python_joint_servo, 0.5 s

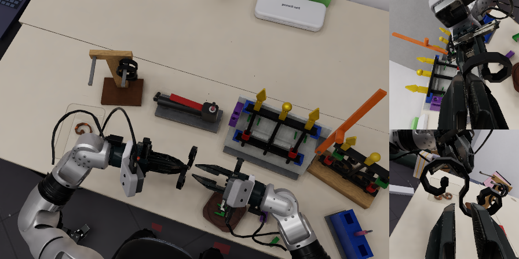R joints -44 -52 39 -12 44 -11 43, 252 17 195, 4 100 0, 92 -4 40, 16. L joints -25 54 -2 -20 -27 -18 -61, 242 53 225, 15 -98 -14, -59 2 -80, 4. Camera 75 -34 922, 34 12 -93, 32 -95 0
right.servo_j([-0.768, -0.902, 0.674, -0.204, 0.775, -0.200, 0.757])
right.gripper.move(0.016)
left.servo_j([-0.435, 0.945, -0.030, -0.354, -0.464, -0.319, -1.065])
left.gripper.move(0.004)

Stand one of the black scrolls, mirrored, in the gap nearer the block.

right.servo_j([-0.805, -0.859, 0.703, -0.214, 0.741, -0.161, 0.719])
left.gripper.move(0.000)
